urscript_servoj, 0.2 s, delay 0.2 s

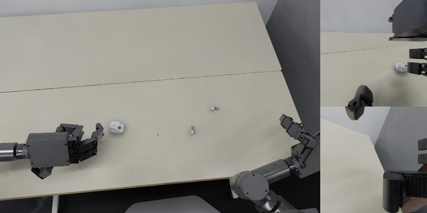R joints -111 105 -141 105 53 117 129, 358 -436 122, 94 -2 -35, 14 94 31, 124, tips -60 -28 152, -103 -170 146, -79 -190 142, -6 -90 64. L joints -97 -61 -98 80 -108 -103 -30, 421 273 86, 71 -2 -71, 21 -95 23, 91, tips -60 64 141, -79 165 130, -58 192 129, -11 105 32. Camera 58 47 887, 48 -6 -88, -12 -99 0
servoj([-1.9353, 1.8353, -2.4560, 1.8258, 0.9260, 2.0452, 2.2573]) # right
rq_move(0) # right
set_thumb([-0.060, -0.028, 0.152]) # right
set_index([-0.103, -0.170, 0.146]) # right
set_middle([-0.079, -0.190, 0.142]) # right
set_ring([-0.006, -0.090, 0.064]) # right
servoj([-1.6898, -1.0719, -1.7164, 1.4011, -1.8930, -1.8012, -0.5232]) # left
rq_move(74) # left
set_thumb([-0.060, 0.064, 0.141]) # left
set_index([-0.079, 0.165, 0.130]) # left
set_middle([-0.058, 0.192, 0.129]) # left
set_ring([-0.011, 0.105, 0.032]) # left

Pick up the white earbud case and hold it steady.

servoj([-1.7559, -1.1245, -1.6638, 1.3488, -1.8492, -1.7781, -0.5729]) # left
rq_move(88) # left
set_thumb([-0.059, 0.067, 0.139]) # left
set_index([-0.077, 0.161, 0.130]) # left
set_middle([-0.055, 0.188, 0.129]) # left
